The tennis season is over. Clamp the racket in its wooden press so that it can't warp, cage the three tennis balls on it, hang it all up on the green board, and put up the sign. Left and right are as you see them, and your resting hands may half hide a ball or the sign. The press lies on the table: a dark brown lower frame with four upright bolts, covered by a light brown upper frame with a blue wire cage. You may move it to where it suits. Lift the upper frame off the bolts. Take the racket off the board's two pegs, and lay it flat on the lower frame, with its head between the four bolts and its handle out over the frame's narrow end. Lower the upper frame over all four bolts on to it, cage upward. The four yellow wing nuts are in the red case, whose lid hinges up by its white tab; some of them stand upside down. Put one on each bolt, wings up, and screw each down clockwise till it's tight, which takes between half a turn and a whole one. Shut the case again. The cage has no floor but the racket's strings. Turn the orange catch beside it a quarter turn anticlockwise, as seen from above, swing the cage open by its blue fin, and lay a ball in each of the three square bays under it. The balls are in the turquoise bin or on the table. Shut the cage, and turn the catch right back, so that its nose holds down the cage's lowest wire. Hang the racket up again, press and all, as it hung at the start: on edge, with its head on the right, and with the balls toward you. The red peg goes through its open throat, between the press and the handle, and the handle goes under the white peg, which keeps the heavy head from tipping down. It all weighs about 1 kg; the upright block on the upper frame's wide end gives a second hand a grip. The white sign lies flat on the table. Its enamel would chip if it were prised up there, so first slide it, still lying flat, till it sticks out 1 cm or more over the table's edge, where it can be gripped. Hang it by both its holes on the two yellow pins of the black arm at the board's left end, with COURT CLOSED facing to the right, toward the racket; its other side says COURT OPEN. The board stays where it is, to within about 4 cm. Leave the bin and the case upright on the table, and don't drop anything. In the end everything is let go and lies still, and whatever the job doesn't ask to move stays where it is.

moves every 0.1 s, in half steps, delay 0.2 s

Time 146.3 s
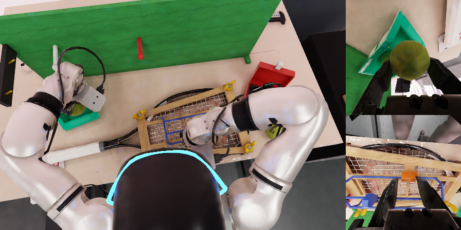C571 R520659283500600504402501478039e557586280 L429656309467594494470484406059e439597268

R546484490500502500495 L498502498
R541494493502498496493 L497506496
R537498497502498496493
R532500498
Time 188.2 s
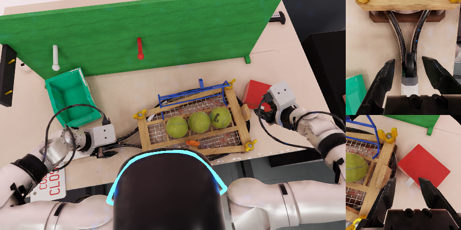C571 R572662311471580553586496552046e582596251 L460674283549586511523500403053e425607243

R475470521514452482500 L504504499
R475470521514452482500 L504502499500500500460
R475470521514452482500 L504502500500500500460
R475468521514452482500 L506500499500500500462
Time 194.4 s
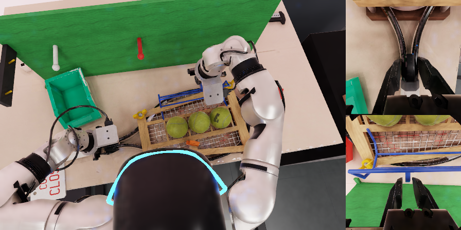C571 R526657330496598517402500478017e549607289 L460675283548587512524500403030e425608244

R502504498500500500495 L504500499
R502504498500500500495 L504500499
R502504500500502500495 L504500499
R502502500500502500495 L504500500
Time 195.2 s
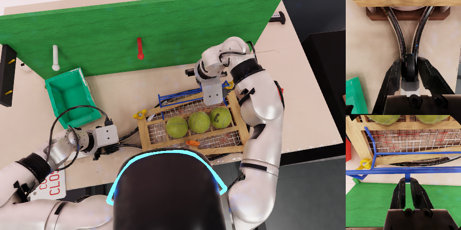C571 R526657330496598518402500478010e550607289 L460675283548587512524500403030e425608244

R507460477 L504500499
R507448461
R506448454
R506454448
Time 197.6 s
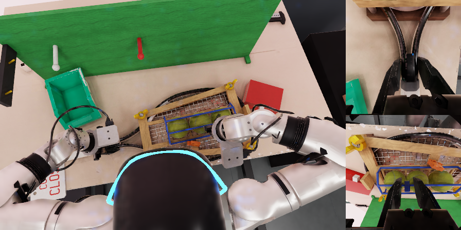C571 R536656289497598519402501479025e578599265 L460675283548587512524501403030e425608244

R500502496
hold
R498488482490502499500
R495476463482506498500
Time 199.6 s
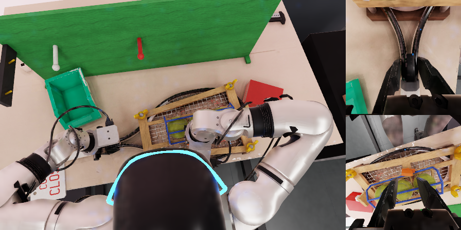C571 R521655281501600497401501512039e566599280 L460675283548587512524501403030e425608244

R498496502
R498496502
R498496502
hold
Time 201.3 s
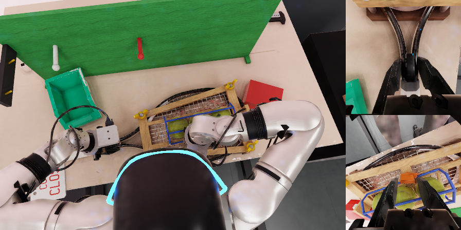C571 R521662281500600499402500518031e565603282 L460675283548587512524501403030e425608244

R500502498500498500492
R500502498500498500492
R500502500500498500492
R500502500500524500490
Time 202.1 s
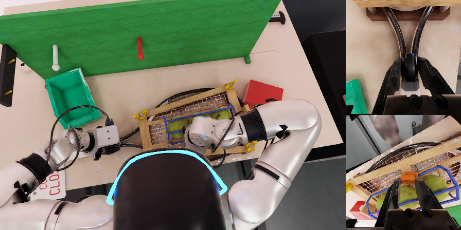C571 R521662281501600501409501541028e563605283 L460675283548587512524501403030e425608244

R498502498498560502490
R498502498498560502490
R498502498498562502490
R498500500500562502490
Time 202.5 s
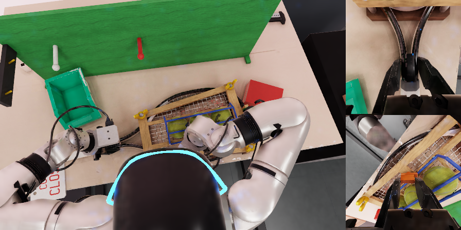C571 R521662281501600500426501567028e559608285 L460675283548587512524501403030e425608244

R498500500500560502490
R498500500500552502490
R494500497500544502490
R494500497502544500490e473452509
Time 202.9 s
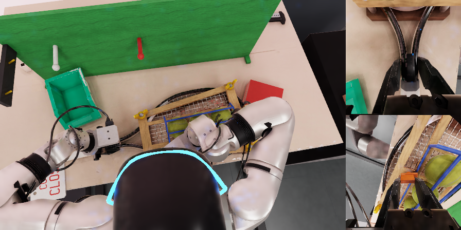C571 R520662280500600498453502588028e555609287 L460675283548587512524501403030e425608244

R494500497502548500490
R497500496500550502490
R496500498500546502490e493440493
R496500498500530502490e495438491
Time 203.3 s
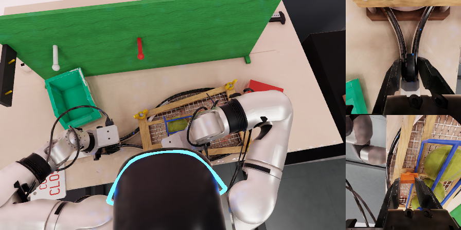C571 R520662280501600499476501597028e552602288 L460675283548587512524501403030e425608244

R497502496498516502490
R498502500498508502514
R498500500498506502512
R498500500498504502508
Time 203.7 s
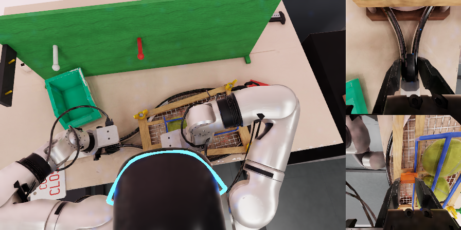C571 R520662280501600500484500599031e551597287 L460675283548587512523501403030e425608244

hold
hold
hold
R500468500498492514500
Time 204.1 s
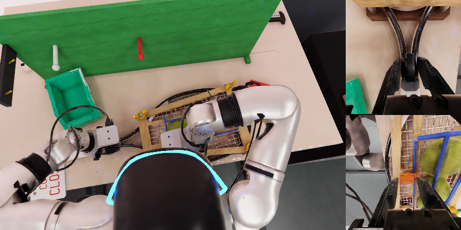C571 R520663280501600500485500599039e553597287 L460675283548587512523501403030e425608244

R502440500495484526500
R531426528503484523512e590468441
R555430545509486511512e586462424
R565450557512490503515
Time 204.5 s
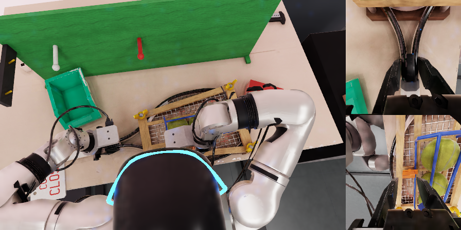C571 R522655280491599494483505598044e561595281 L460675283548587512523501403030e425608244

R567474545506488499510
R563486544504490497505
R567498547504492499507
R569510547502494498507
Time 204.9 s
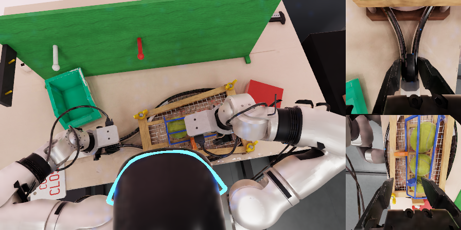C571 R535648289487599498480499598060e574592268 L460675283548587512523501403030e425608244

R575518546
R547512530
R549512530
R555516531500498498500
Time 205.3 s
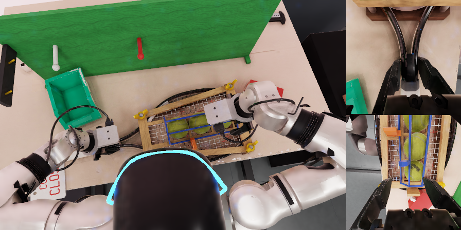C571 R545650296487599498479499598065e578594263 L460675283548587512523501403030e425608244

R564518536
R543512526
R536508521500498500500
R534508518
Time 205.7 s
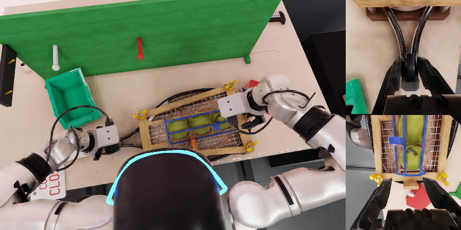C571 R553652300487599498479500598065e579595262 L460675283548587512523501403030e425608244

R536508519
R530506516
R525506513
R521506513
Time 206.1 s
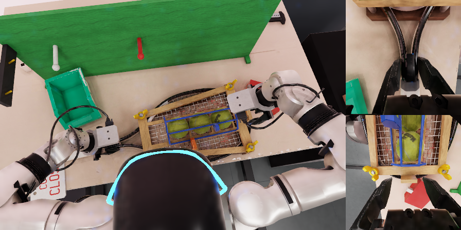C571 R559654303486599497479500598065e579596262 L460675283548587512523501403030e425608244

R517504510
R517504510498500500500
R515504508
R515504508
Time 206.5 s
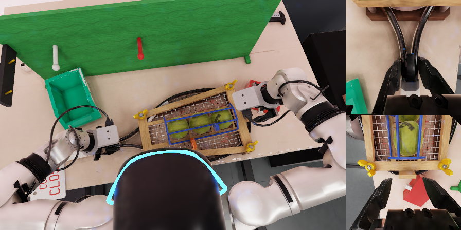C571 R562654304486599497479500598065e579596263 L460675283548587512523501403030e425608244

R509502505
R504502502
hold
hold
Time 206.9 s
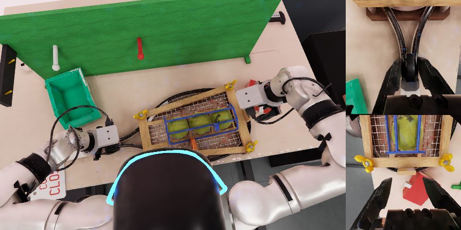C571 R564655305486599496479501598065e578597263 L460675283548587512523501403030e425608244

hold
R496522500
R494542499
R492552499
R492550499
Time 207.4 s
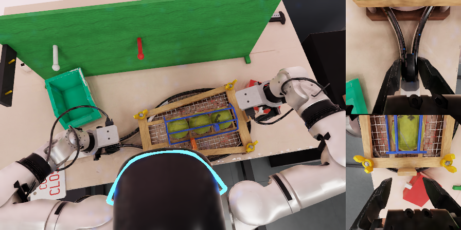C571 R563658305486599495479502598065e578597264 L460675283548587512523500403030e425608244

R494534501
R498520502
R500508502
hold
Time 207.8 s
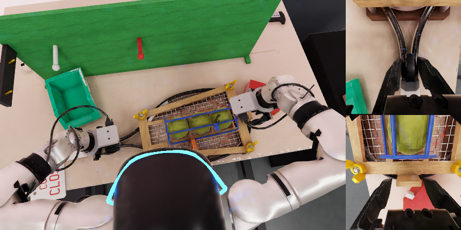C571 R562665305486599496478501598065e578599266 L460675283548587512523500403030e425608244

R502500502502500498460
R502500500500500498460
R502500500500500498460
R502500500500500498460
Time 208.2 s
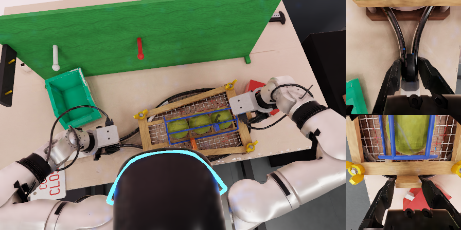C571 R562665305486599496479501598046e578599266 L460675283548587512523500403030e425608244

R500500500500500498460
R500500500500500500460
R498492500 L498492500
R496484500 L498484502
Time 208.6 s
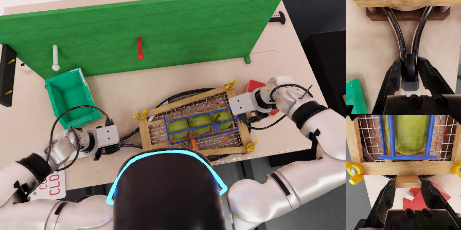C571 R562665305487599496478501598046e578599266 L460675283548587512524500403030e425608244

R494466499 L494466501
R492452501 L491452505
R497436510522500503490 L494442517522498503490
R504430515536500504490 L503440525536498504490
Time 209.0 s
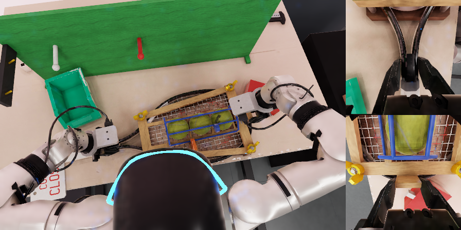C571 R562661304487599496478502598046e579597263 L460671282549587511524500403030e425605241

R510426519548498506490 L510440533548498506490
R509426527550498506490 L509440541551498508490
R508426529552498506490 L510442546551498508490
R506426533552498506490 L508440547551500508490
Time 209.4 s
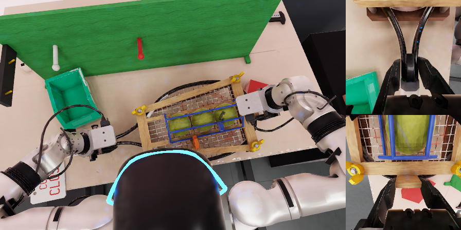C571 R563651305484598515479482596046e581595255 L462663285547583529524519405030e425600237

R508428533554498505490 L508440549553500509490
R508428535554498505490 L508440551553500509490
R510430535554498505490 L509442554553500509490
R509432537554496505490 L509442554556500507490
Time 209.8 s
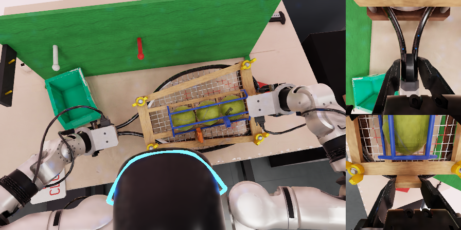C571 R565641309481589541479456587046e582595245 L463654292544574551524545414030e426597234

R507436539556496505490 L507444555556498507490
R507438537556498507490e495490475 L507446555556500507490
R507444537554498507490e495490479 L505450555553500509490
R507442537554498505490 L505450557553500509490
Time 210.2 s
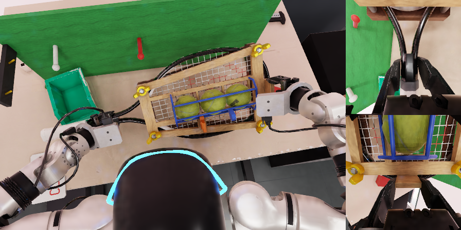C571 R568633314478573564481432571046e582595239 L465647300541559570522568430030e426598235

R505438543558498505490 L504448561557498509490
R507450537556498507490 L505452557555500509490
R509458537556498507490 L505456557555500509490
R509460537556498507490 L505458557557500509490
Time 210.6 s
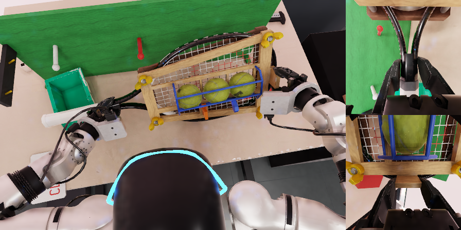C571 R569627320476552582482415549046e581594237 L466642309538539584521585451030e425602239

R507468527540500505490 L503468539539500507490
R505470525536500504490 L501468536537500507490
R505470525538500505490 L501468536537500507490e502536516
R505470527540498505490 L501468538539500507490e504542519
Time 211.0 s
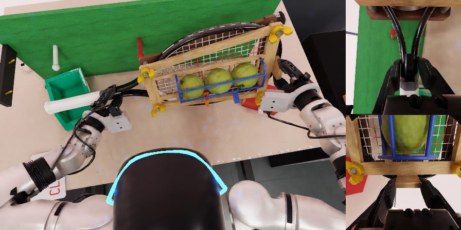C571 R570625324474534591484406530046e582595240 L467639316537521590518594470030e425608244

R504472519530498504490 L503468527532502506490
R504468517528500503490 L501460526531502508490
R504472515526500505490 L501468522528502505490
R504476517526500505490 L501470522528500505490
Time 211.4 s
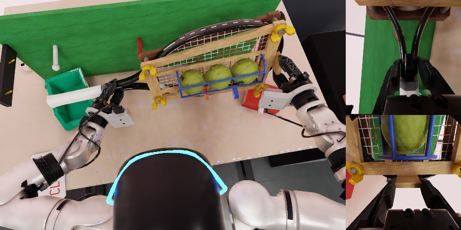C571 R571624327473521594485403518046e582595243 L468638321537510593517597483030e426614247

R504476517526500505490 L503472521528500505490
R506476515526500503490 L501472520528500505490
R504476515526500503490 L501470522528500505490
R505476511522500503490 L502470516522502505490
